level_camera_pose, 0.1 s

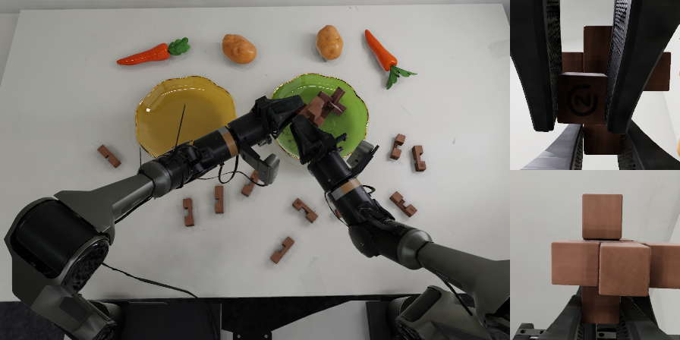R 78 599 322, -52 -5 85, -1 100 5, 17. L 73 608 364, 86 1 50, -1 100 -1, 18. Camera 850, 0 93 37, 100 0 0
R520650330448495585499600505017 L518652341586501550499600499018

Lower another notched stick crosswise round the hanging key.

R520653330451500587501600501003 L518652341587500550500600500002
